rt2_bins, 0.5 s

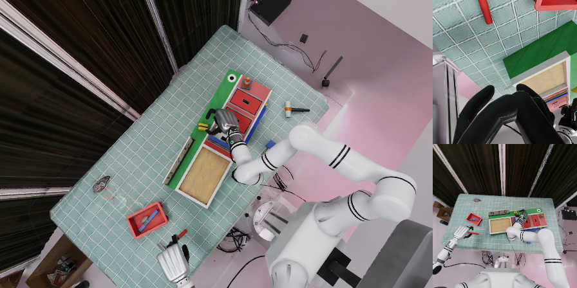R 531 -123 133, 66 56 -50, 62 -78 -4, 43, tips -24 89 126, -44 122 152, -31 77 82, -45 76 74, -65 69 67. L 322 277 164, 7 -60 -80, 92 -27 29, 28, tips 19 95 117, 46 117 143, 39 79 96, 49 70 65, 58 73 48. Camera 351 26 1123, 10 -11 -99, -77 -63 -1

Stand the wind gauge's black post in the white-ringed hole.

0 100 82 143 140 145 88 167 128 128 128 128 126 128 128 128 128 128 128 128 128 128 128 128 128 128 128 128 128 167 128 128 128 128 128 128 128 128 128 128 128 128 128 128 128
